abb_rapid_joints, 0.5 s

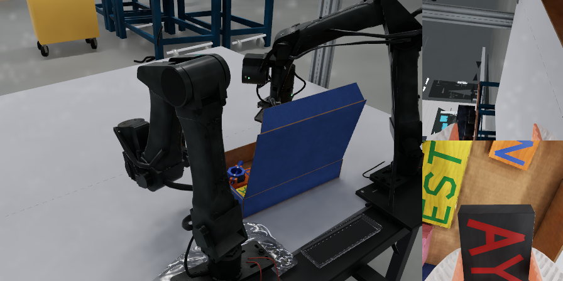R joints 45 104 80 -66 0 -62, 242 -60 111, 0 -1 -100, 96 26 -1, 40. L joints 13 102 23 64 82 98, 300 171 146, 30 -95 -5, -13 1 -99, 47. Camera -404 589 625, 71 -48 -51, -56 -83 0
T_ROB_R: MoveAbsJ [44.8,104.2,79.9,-65.7,0.3,-61.5], vmax, fine, tool0;
T_ROB_R: g_MoveTo 39.7;
T_ROB_L: MoveAbsJ [13.0,102.1,23.3,63.5,82.1,97.8], vmax, fine, tool0;
T_ROB_L: g_MoveTo 46.6;

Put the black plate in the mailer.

T_ROB_R: MoveAbsJ [44.5,105.2,76.5,-61.2,0.5,-61.3], vmax, fine, tool0;
T_ROB_R: g_MoveTo 28.7;
T_ROB_L: g_MoveTo 46.0;
